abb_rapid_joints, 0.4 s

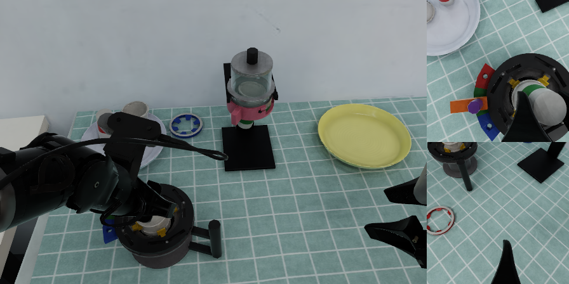R joints 7 72 -35 57 34 -85, 270 -155 172, 44 59 -67, 80 -60 -1, 60. L joints -25 89 -48 5 26 -7, 327 176 131, 47 -19 -86, -38 -93 -1, 34. Camera 17 49 586, 68 4 -73, 1 -100 -4
T_ROB_R: MoveAbsJ [7.0,71.8,-34.7,57.1,34.3,-85.3], vmax, fine, tool0;
T_ROB_R: g_MoveTo 60.1;
T_ROB_L: MoveAbsJ [-24.6,89.0,-47.5,4.8,26.2,-7.0], vmax, fine, tool0;
T_ROB_L: g_MoveTo 34.2;

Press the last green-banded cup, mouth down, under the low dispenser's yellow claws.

T_ROB_R: g_MoveTo 60.3;
T_ROB_L: MoveAbsJ [-25.0,93.2,-48.9,4.4,26.7,-7.2], vmax, fine, tool0;
T_ROB_L: g_MoveTo 23.5;
